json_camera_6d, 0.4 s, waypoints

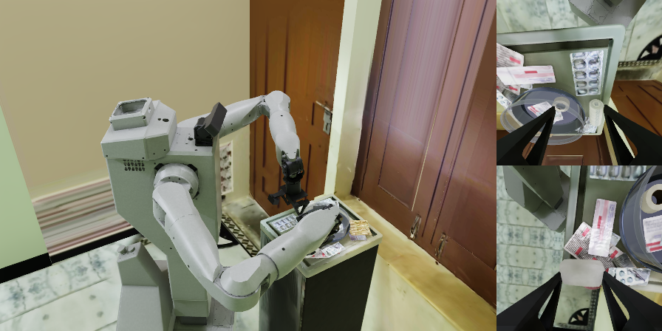R 230 304 1762, -22 62 75, 78 -35 52, 61. L 183 169 1919, 9 80 60, -46 -50 73, 78. Base. Head -6 47. Camera 1309, 0 -83 -56
{"right": {"position": [0.230, 0.304, 1.762], "rotation": [-0.588, -0.698, 0.409, 0.779, -0.350, 0.521], "gripper": 0.061}, "left": {"position": [0.183, 0.169, 1.919], "rotation": [-0.883, 0.341, -0.324, -0.462, -0.499, 0.733], "gripper": 0.078}, "base": [0.000, 0.000, 0.000], "head": [-0.100, 0.827]}

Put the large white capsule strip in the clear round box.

{"right": {"position": [0.230, 0.304, 1.762], "rotation": [-0.588, -0.698, 0.409, 0.779, -0.350, 0.521], "gripper": 0.057}, "left": {"position": [0.154, 0.175, 1.935], "rotation": [-0.889, 0.352, -0.292, -0.443, -0.502, 0.743], "gripper": 0.077}, "base": [0.000, 0.000, 0.000], "head": [-0.100, 0.829]}
